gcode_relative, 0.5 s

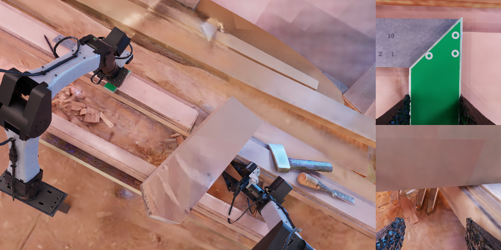R 354 -240 101, 38 90 -23, 92 -40 -5, 55. L 450 271 109, 30 -5 -95, -1 -100 5, 41. Camera -1 -4 932, 46 -4 -89, 41 -88 25

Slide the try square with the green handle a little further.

T1 G91 G1 X0.0 Y0.0 Z0.0 A0.0 B0.0 C0.0 S56.2
T2 G91 G1 X-0.3 Y2.7 Z-2.3 A0.6 B0.9 C0.4 S56.2
